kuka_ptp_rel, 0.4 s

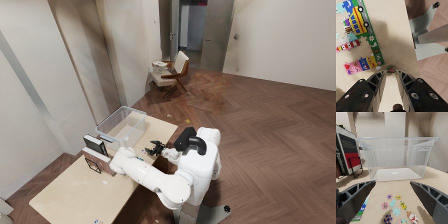R joints -108 -90 87 -102 1 -2 -1, 482 -174 100, 100 3 -9, 3 -100 -4, 86. L joints -13 -84 60 -76 -66 20 -37, 441 82 21, -3 -1 -100, -98 19 3, 18. Camera -158 501 1169, 43 -67 -61, -84 -54 0

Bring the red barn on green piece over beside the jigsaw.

L: PTP_REL {A1 0.43, A2 -0.09, A3 0.04, A4 0.28, A5 0.00, A6 -0.01, A7 0.17}
L: GRIP(15.0)
